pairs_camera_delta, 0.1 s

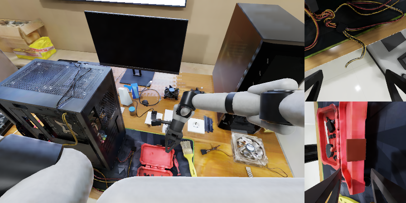R 69 205 663, -34 93 12, 11 -9 99, 42. L -341 322 504, 29 31 91, 82 41 -40, 89. Base. Camera 678, 0 -70 -72

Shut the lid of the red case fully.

R: position x=-2 y=+9 z=-1 rotation rx=-0.6 ry=-0.2 rz=+0.1 grip=-6 | L: position x=+0 y=+0 z=+0 grip=+1 | base forward=+0 left=+0 turn_left=+0.0
